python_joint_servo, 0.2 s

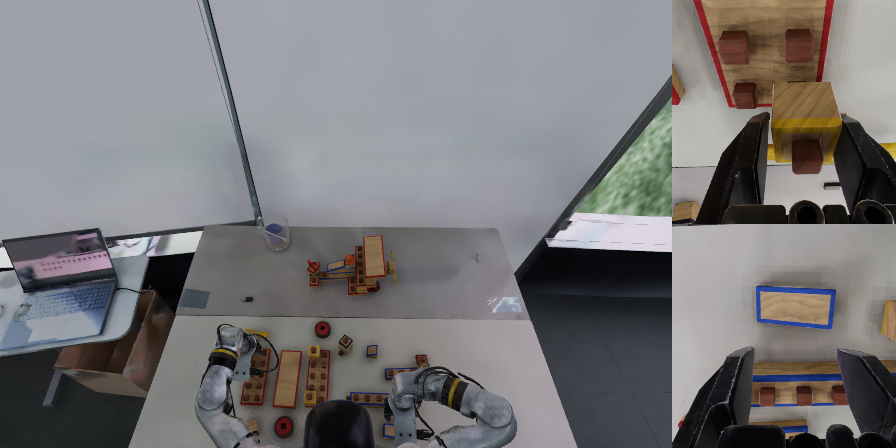R joints -93 -88 98 -39 -1 -32 69, 140 -152 88, -13 1 -99, 8 100 0, 45. L joints -79 61 -74 38 84 -68 -3, 345 254 47, 27 -1 -96, 8 100 1, 31. Camera -67 -1 1086, 65 -1 -76, -3 -100 -2
right.servo_j([-1.621, -1.543, 1.714, -0.675, -0.020, -0.567, 1.205])
right.gripper.move(0.045)
left.servo_j([-1.387, 1.058, -1.288, 0.659, 1.469, -1.180, -0.044])
left.gripper.move(0.031)

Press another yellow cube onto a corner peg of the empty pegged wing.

right.gripper.move(0.046)
left.servo_j([-1.405, 1.050, -1.296, 0.672, 1.479, -1.200, -0.029])
left.gripper.move(0.000)
